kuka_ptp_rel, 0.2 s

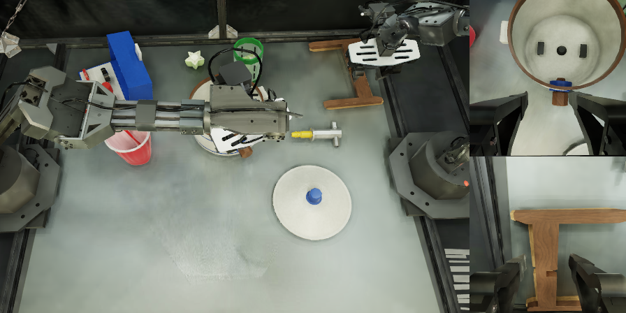R joints -59 -14 49 -9 43 34, 242 -344 62, 21 2 -98, -7 100 1, 49. L joints -4 45 -43 25 105 -115, 57 -28 119, 41 25 -88, 47 -88 -3, 45. Camera -317 -14 778, 44 -1 -90, -3 -100 0

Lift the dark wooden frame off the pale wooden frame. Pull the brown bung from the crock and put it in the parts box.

R: PTP_REL {A1 -0.06, A2 -0.14, A3 0.21, A4 0.07, A5 -0.24, A6 0.15}
R: GRIP(49.5)
L: PTP_REL {A1 -0.39, A2 2.07, A3 -1.07, A4 0.09, A5 -1.29, A6 -0.11}
L: GRIP(44.4)
